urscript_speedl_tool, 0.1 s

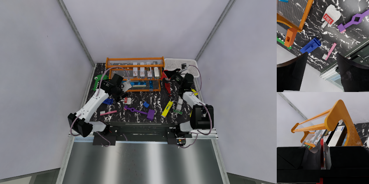R 215 688 574, -56 -8 82, 64 58 49, 6. L -173 771 402, 16 92 36, 54 22 -81, 74. Camera 975, -1 87 49, 100 1 0

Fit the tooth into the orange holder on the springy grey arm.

speedl(in_tool([0.060, 0.104, 0.003, -0.39, 0.10, 0.31]), a=5) # right
rq_move(255) # right
speedl(in_tool([0.009, 0.002, 0.095, -0.23, -0.15, 0.44]), a=5) # left
rq_move(28) # left
